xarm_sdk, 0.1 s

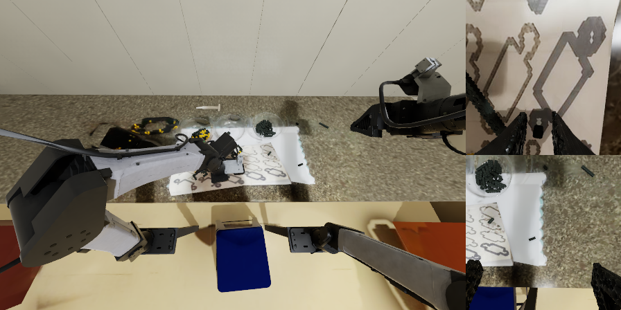R 275 -356 311, 46 1 -89, -2 -100 -2, 94. L 243 35 16, 2 -22 -97, -99 -13 1, 25. Camera 68 6 573, 44 -1 -90, -1 -100 1
right.set_servo_cartesian([275.2, -356.1, 311.5, -178.4, -27.6, -2.0])
right.set_gripper_position(850)
left.set_servo_cartesian([242.7, 34.8, 15.6, 179.2, -13.0, -82.3])
left.set_gripper_position(222)

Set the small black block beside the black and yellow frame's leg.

right.set_servo_cartesian([275.1, -356.1, 311.5, -178.4, -27.6, -2.0])
left.set_servo_cartesian([242.1, 35.0, 15.8, 179.1, -13.0, -90.3])
left.set_gripper_position(214)
